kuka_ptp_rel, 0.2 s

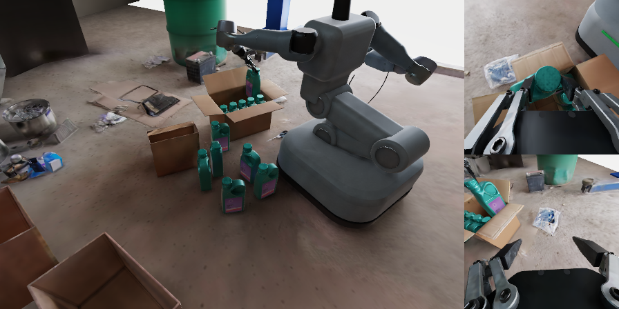R joints -122 70 70 135 27 -29 -29, 297 -337 361, 78 20 -59, 25 -97 -1, 101. L joints 154 58 -103 -66 -45 -8 74, 488 30 378, -32 -56 -77, -86 50 -1, 48. Camera -709 1080 1105, 60 -43 -68, -58 -81 0

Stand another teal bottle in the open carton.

L: PTP_REL {A1 4.43, A2 2.40, A3 1.19, A4 3.79, A5 1.62, A6 -3.22, A7 -2.81}
L: GRIP(4.7)
